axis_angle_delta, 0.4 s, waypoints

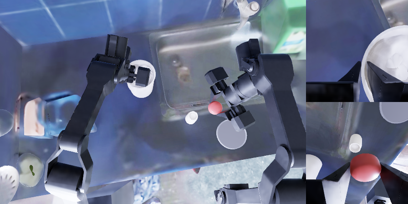R 293 -219 181, -5 29 -96, -95 -30 -4, 36. L 479 52 121, 42 -17 -89, -35 -94 1, 6. Camera 144 3 812, 29 -4 -96, -14 -99 0

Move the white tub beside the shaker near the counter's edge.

right position: 0.0 0.1 -0.1; rotation: 0.00 -0.01 1.00 0.2; gripper: 0.0
left position: -0.1 0.0 1.0; rotation: 0.47 0.26 0.84 0.6; gripper: 0.0
